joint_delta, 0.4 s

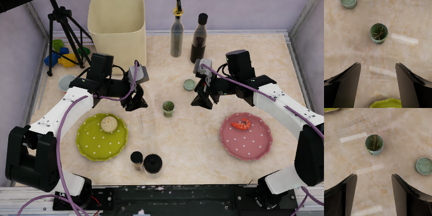R joints 20 85 59 -19 -45 -35, 314 -76 168, 22 84 -50, 97 -26 -1, 51. L joints -17 84 59 -24 46 39, 311 101 167, 23 -82 -52, -96 -27 1, 52. Camera -159 30 953, 48 1 -88, -1 -100 -1

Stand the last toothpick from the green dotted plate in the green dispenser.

R500500500500500500501 L500497500495503505501
